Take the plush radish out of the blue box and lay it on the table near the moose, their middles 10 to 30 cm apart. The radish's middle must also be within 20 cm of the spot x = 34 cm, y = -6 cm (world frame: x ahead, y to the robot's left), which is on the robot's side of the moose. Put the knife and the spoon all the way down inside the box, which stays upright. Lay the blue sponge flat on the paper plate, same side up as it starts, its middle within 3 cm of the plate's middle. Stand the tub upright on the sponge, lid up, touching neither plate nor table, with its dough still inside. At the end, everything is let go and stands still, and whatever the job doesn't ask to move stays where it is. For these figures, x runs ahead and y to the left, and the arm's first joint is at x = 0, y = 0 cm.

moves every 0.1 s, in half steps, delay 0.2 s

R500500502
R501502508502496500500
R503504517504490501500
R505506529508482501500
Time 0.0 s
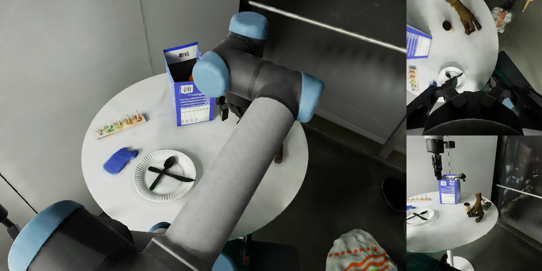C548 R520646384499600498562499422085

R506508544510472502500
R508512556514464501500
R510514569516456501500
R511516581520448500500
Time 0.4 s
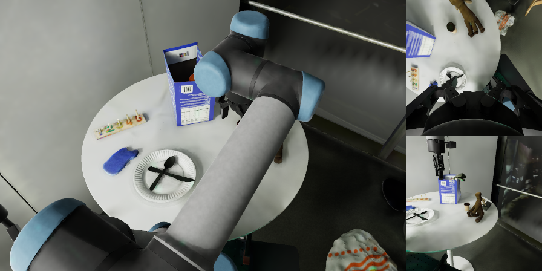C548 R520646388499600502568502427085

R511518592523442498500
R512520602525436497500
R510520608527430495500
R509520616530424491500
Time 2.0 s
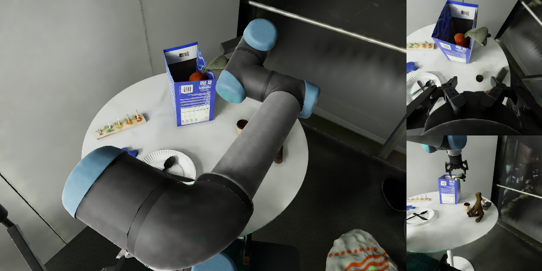C548 R524651442490586551585481548085

R478510596546414452500
R476510587544418449500
R475510579544422449500
R472510572542428449500
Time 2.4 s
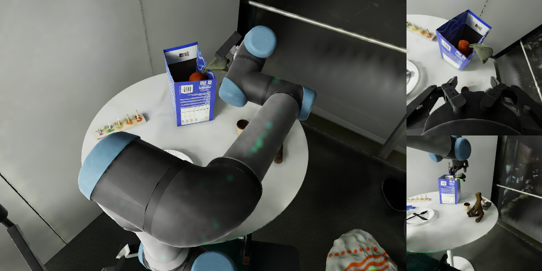C548 R522651454486577563557454569085

R472508564542432451500
R471508558539438452500
R472508550537442456500
R474508544534448460500
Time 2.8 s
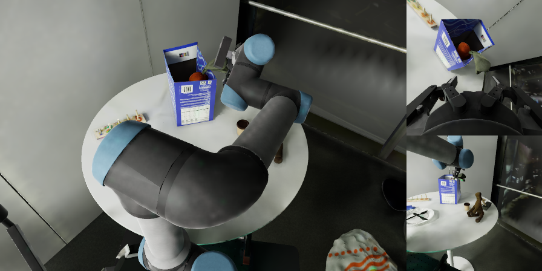C548 R519651463481568571523433570085

R475510536529454463500
R478510531527462466500
R480510523522468471500
R483510517518476479500
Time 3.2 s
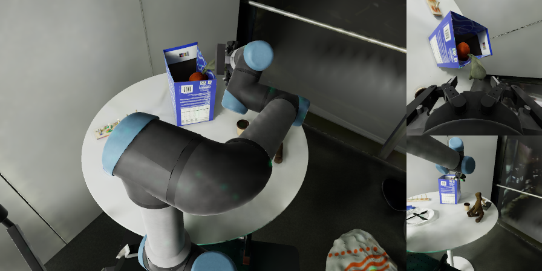C548 R517651468477561576497422562085

R486510512511482484500
R491508506508488491500
R493508503503492494500
R496508501
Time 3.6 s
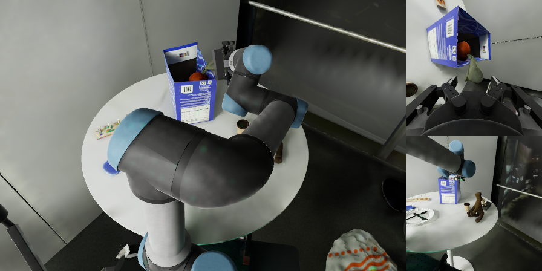C548 R515652470475558578484418555085

R496508499
R496508499
R498508500
R498508500
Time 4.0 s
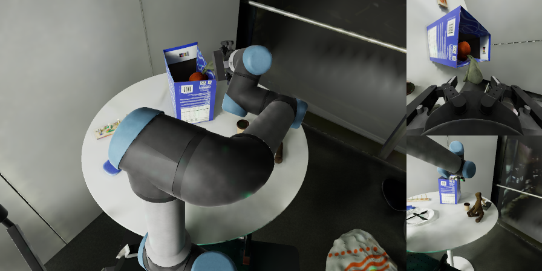C548 R515652471475557578482418554085

R498506500
hold
hold
hold
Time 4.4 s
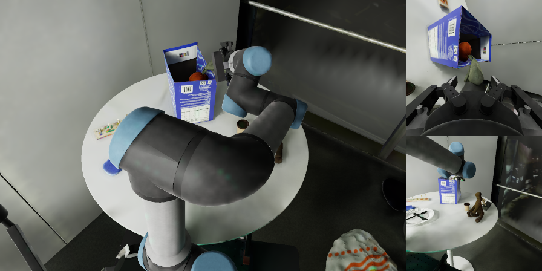C548 R514653471474558578482418555085

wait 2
R498504510
R495510517
R493516527
R490518533
R493514529
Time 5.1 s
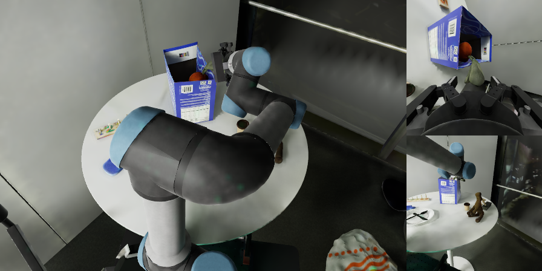C548 R514654472474558577482418555085

R493514529
R493514529
R495510526
R495510526
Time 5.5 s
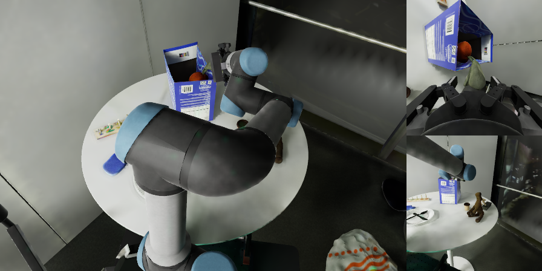C548 R513657475474558577482418555085

R495510526
R495510526
R496508522
R496506520
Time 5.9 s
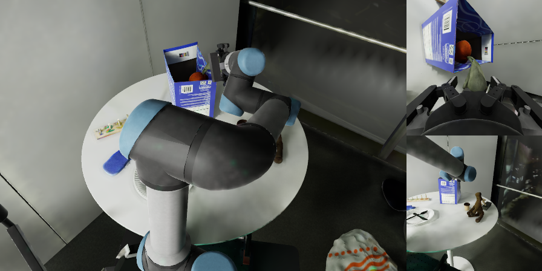C548 R512659478474558577482418555085

R496506520
R497506518
R497504518
R497504516
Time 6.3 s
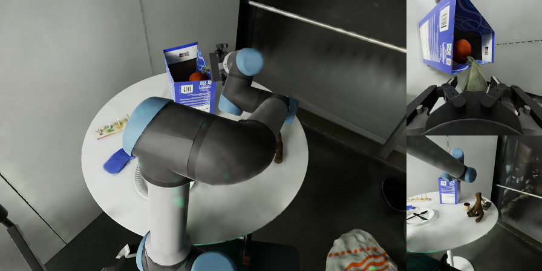C548 R511660480474558577482418555085

R497502516
R499502514
R500500512
R500500510
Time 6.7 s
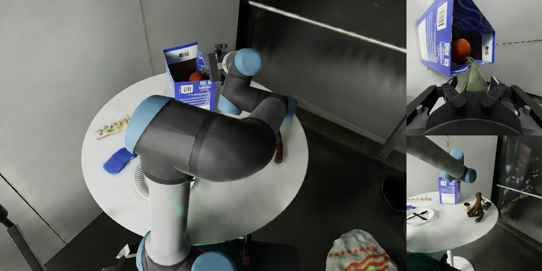C548 R510661481474558577482419555085

R500500510
R501498508502500500460
R501496506502500500460
R501496506502500500460
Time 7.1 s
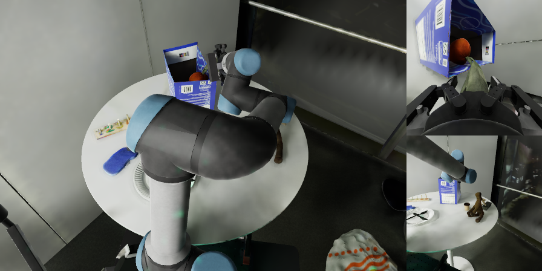C548 R510662482474558577482418555085

R501494504
R501494504502500498460
R502494502500500498460
R502496502500500498460
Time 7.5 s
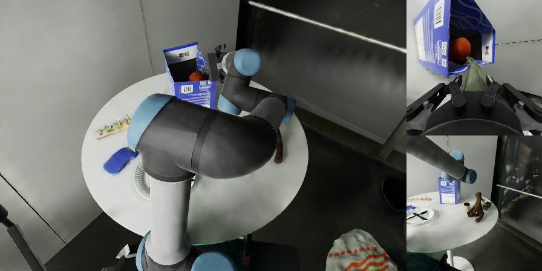C548 R510662483474558577482418555052

R500498500500500500460
R500488500500500500460
R500478500
R500478500
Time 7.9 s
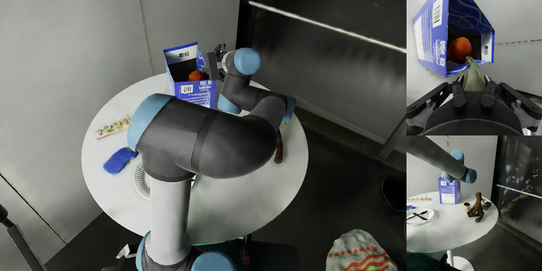C548 R510661483474557578482418554051

R500480498
R498486498
R498490498
R498492498
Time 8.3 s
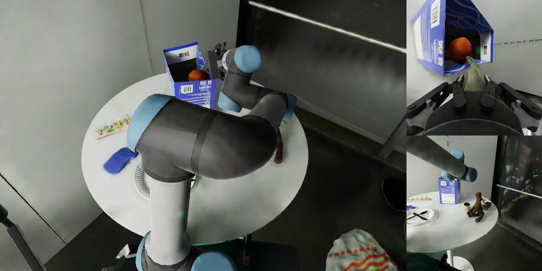C548 R510659483474558577482418555051

R498492498
R498494498
R498494498
hold
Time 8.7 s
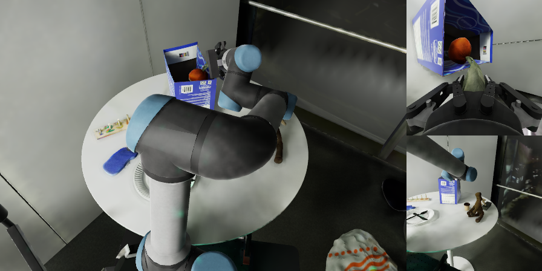C548 R510659483474558578482418555051

hold
hold
hold
hold
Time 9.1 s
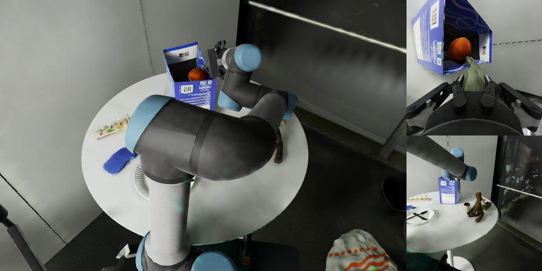C548 R510658483474557578482418554051

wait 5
R499488504
R492448511
R481390517
R466322518
R451264511
R456298506
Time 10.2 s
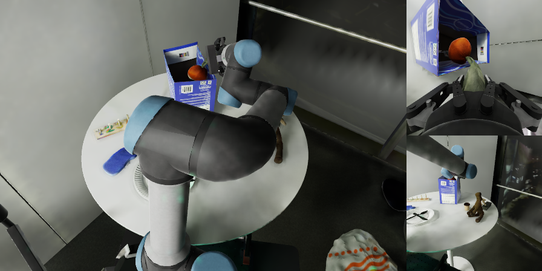C548 R509651485474558577482418555050

R447278490
R442274475
R440278462
R448312462
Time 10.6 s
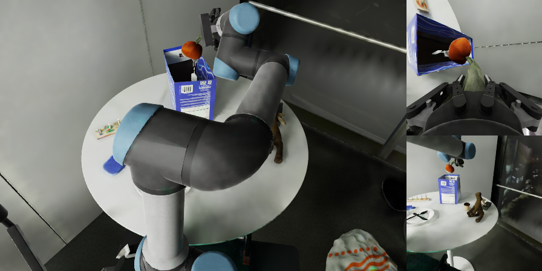C548 R503625485474558577482418555050

R461366468
R476418477
R488454488
R495476493
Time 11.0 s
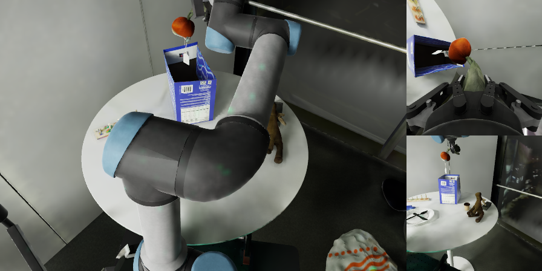C548 R497605481474558577482418555050

R499486496
R500490498
R500494498
R500496498
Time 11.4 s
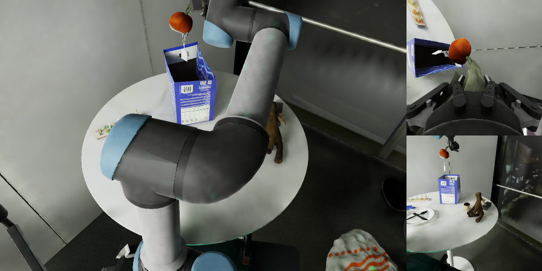C548 R496602481474558577482418555050

hold
hold
hold
hold
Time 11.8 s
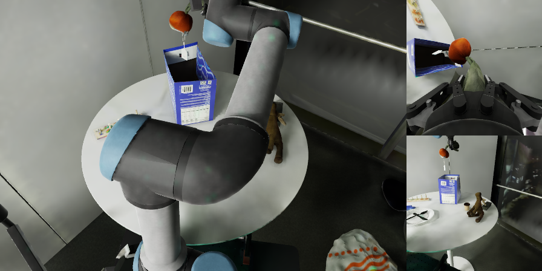C548 R496601480474557578482418554050

hold
R511508496498502502490
R545526478490512508490
R593554448480526519490
R647588409467546533490
R694626363455566547490
R665608380462556540490
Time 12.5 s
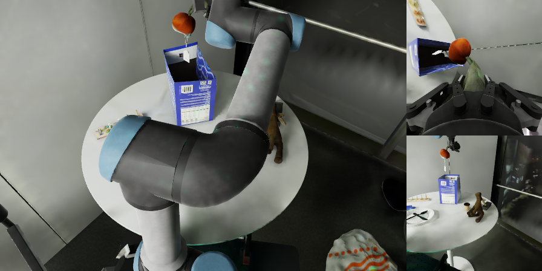C548 R503605477476560576489420559050

R682636341454570550490
R631604376466554539490
R650636329458570553490
R611606364468556543490
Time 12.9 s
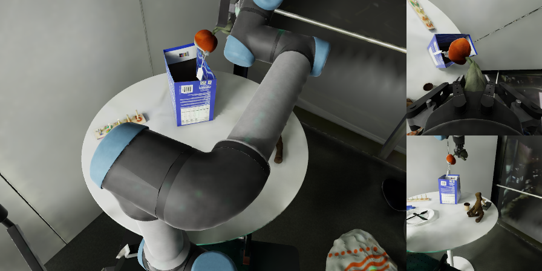C548 R524619461484569570520433571050

R625646312461576558490
R591614352469560545490
R594654300462582562490
R568622344471564547490
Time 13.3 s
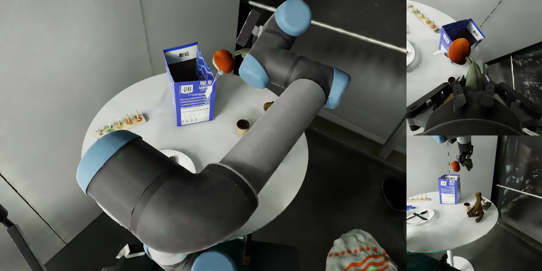C548 R539633442487577563551451570050

R562660298466586565490
R541624343474566550490
R528660306467586567490
R506688283465602581490
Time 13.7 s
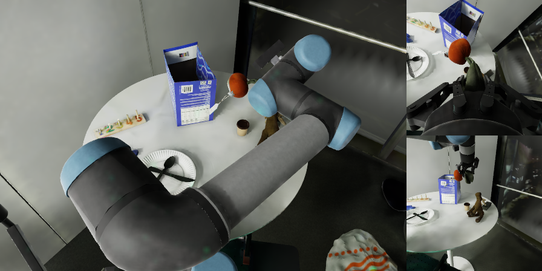C548 R548650420488582556579474555050

R496658322471586568490
R474678314471598578490
R451686324472604582490
R453648367480582565490
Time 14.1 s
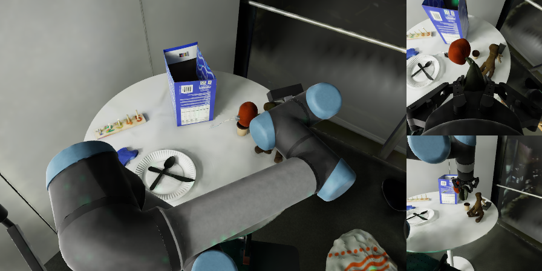C548 R549669397483585550597505523049

R439654377481586570490
R432648396483584568490
R427644409485582568490
R432630428486574563490
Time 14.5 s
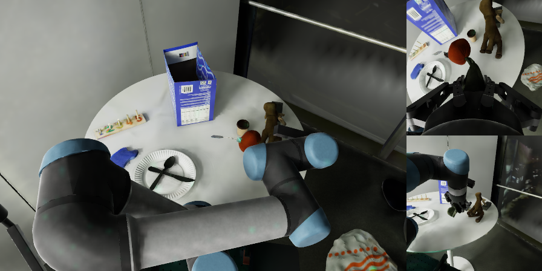C548 R543688380477584550593534485049

R444600451491558549490
R463566471494538533490
R476540485496524520490
R487520494498512510490
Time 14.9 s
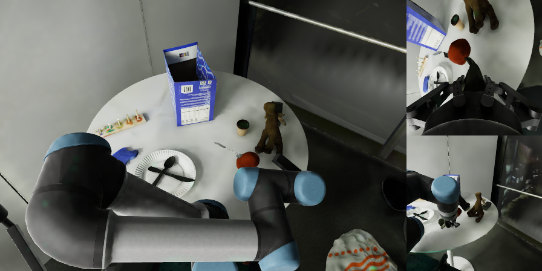C548 R536702372473580553574553458049

R494510497501506506490
R496506499
R498504500
hold
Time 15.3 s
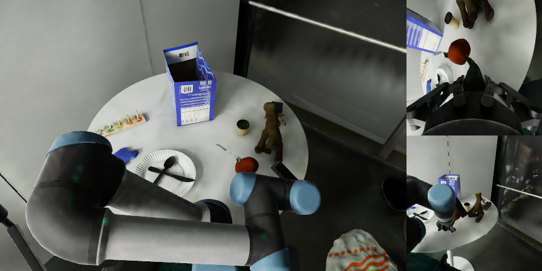C548 R534704371472580554570555455049

hold
R500508500
R500514500
R500520500
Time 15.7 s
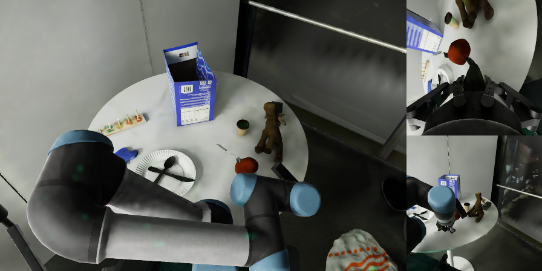C548 R534705371471579554569556454049

R502524500
R502528500
R502532500
R502530500
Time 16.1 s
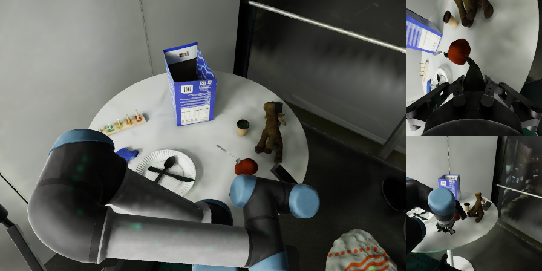C548 R534707371471579554569556455049

R502528500
R500524500
R500518500
R500512500498500498536
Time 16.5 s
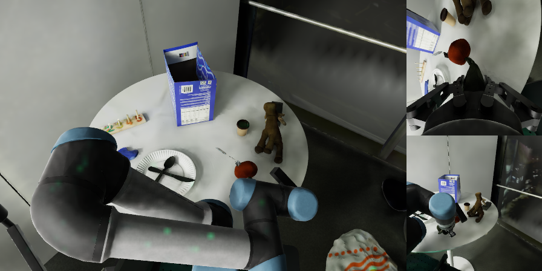C548 R534711371471579554569556455049

R502508500498500498536
R502504500498500498536
R502502500498500500536
R500500500500500500534
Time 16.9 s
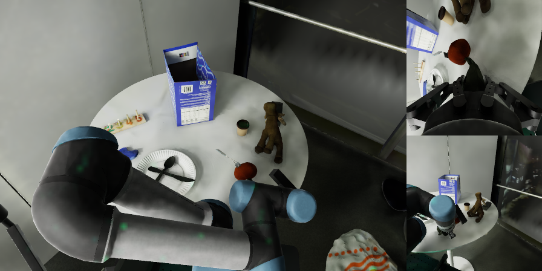C548 R534712371472579554569556454050

R500500500500500500519
R503490493500500500505
R506482487
R510472481
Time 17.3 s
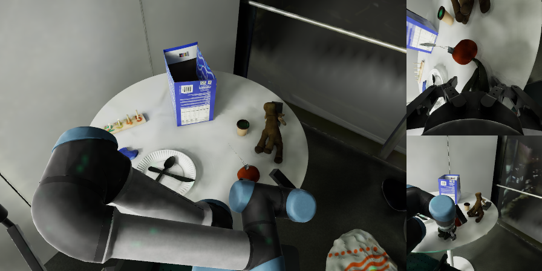C548 R534713371472579554569556454085

R512466478
R515460474
R515458474
R515456474486496489500
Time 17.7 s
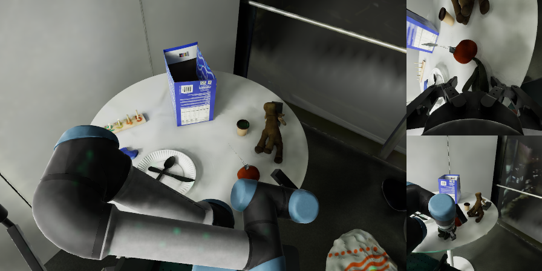C548 R535710369472579554569556454085

R515454476473490481500
R514454478460486472500
R514452480451482467500
R514450480448482464500
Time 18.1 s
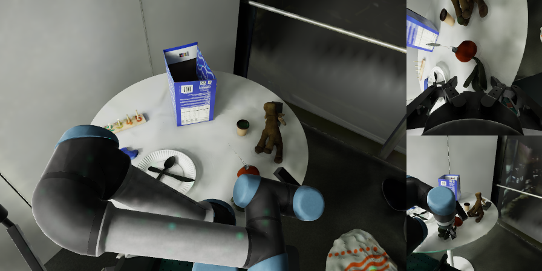C548 R536705366474584548572550452085

R513450482446480462500
R515448483446480462500
R515448483446480462500
R515448484450482464500
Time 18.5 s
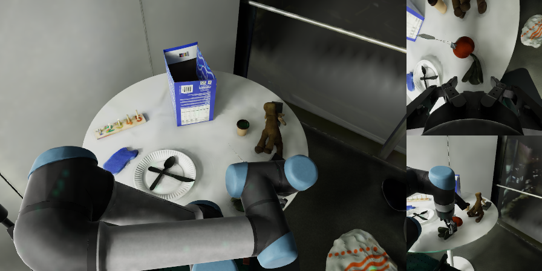C548 R537700363483595526582528450085

R515446484455484467500
R512458490468488476500
R509470494481492484500
R507480497489496492500
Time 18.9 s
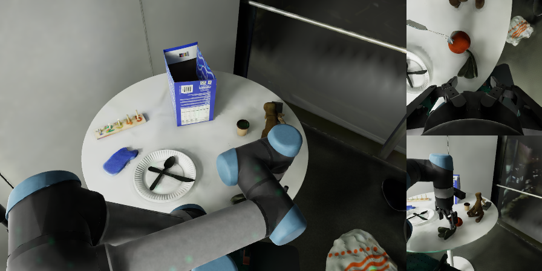C548 R539694361496600505588506453085

R504488499495498495500
R502492500
R502494500
R502496500
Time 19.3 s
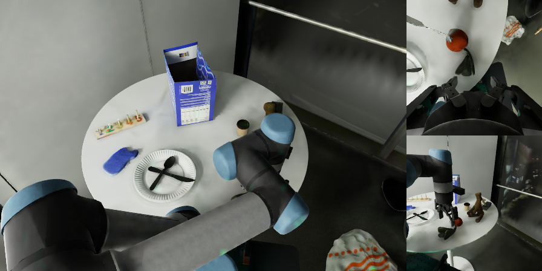C548 R539693361500600500589500454085

hold
hold
hold
hold
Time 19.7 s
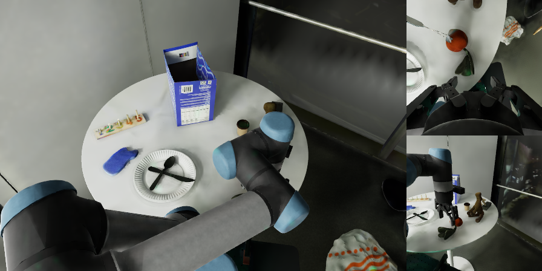C548 R540692361500600500589500455085

hold
R495502503
R487502516
R473504536
R456508559
R434510581
R408514601
R379518614
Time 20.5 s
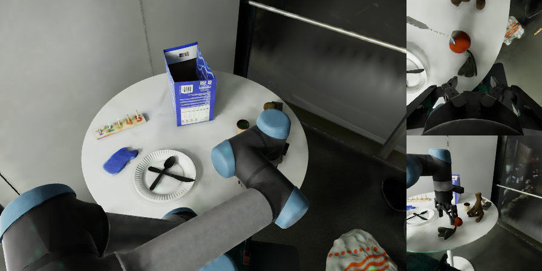C548 R536693365500600500589500454085

R349524621
R321530621
R294534614
R272540600
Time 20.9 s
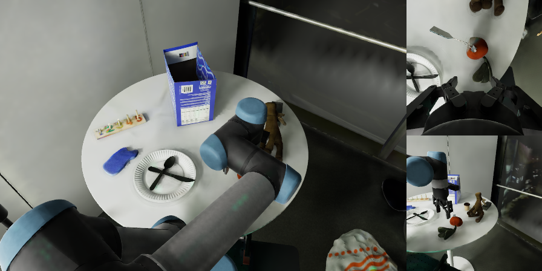C548 R522695379500600500589500454085

R255544581
R307534554
R304536537
R307536519
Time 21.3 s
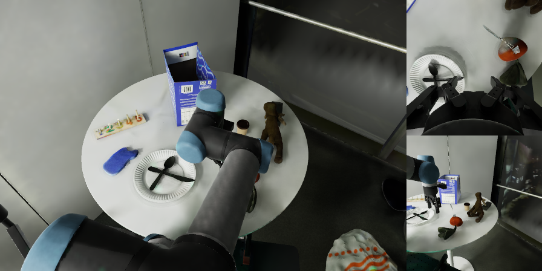C548 R495700391500600500589500454085

R304538506
R310538495
R334534487
R374526487
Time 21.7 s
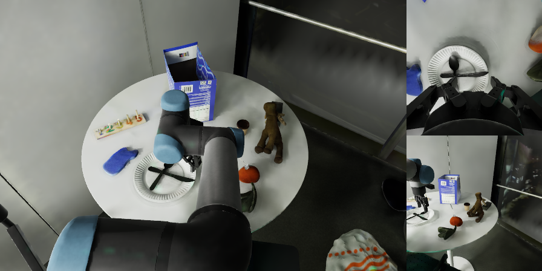C548 R473704393500600499589500454085

R417516489
R450510493
R474504497
R486502497
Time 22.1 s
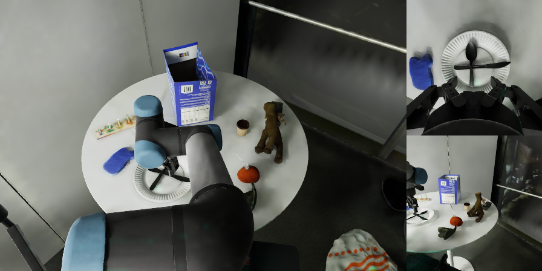C548 R459707392500600500589500454085

R494500499
hold
hold
hold
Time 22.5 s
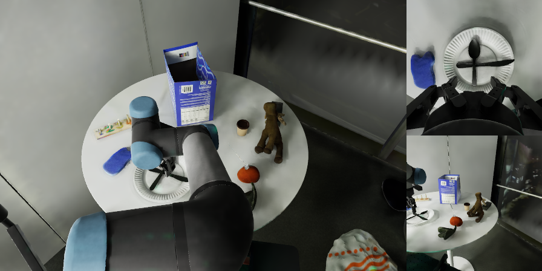C548 R457707391500600500589500454085

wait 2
R500510500500500500460
R500518500500498500460
R500528500500498500460
R500534498
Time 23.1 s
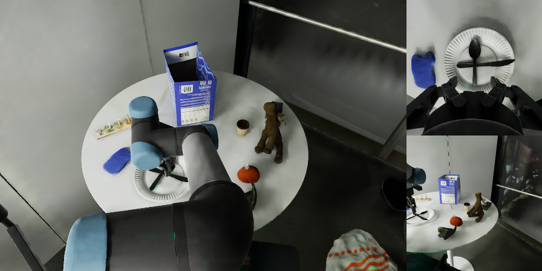C548 R457707391500600500589500455085

R500538498500498500460
R501540496500500500468
R501532496500500500483
R501532496498500500484
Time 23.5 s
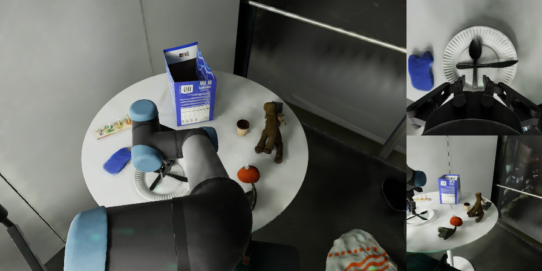C548 R457711392500600500589500455045

R501532496498500500489
R501528496
R503528496
R503526496
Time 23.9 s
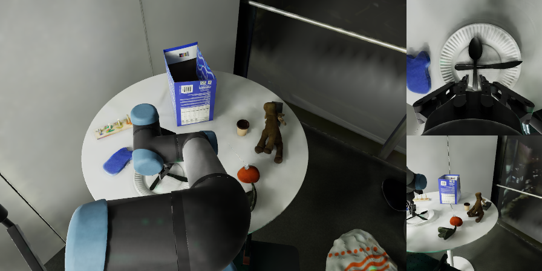C548 R457714392500600500589500455029

R503524496
R503520496
R501516496
R501512496
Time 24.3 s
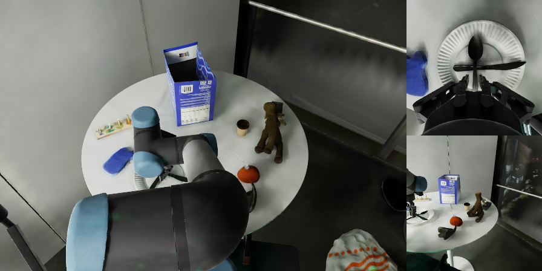C548 R457717392500600500589500455029

R503508496500500500471
R503506496500500500471
R503504496500500500471
R502502498
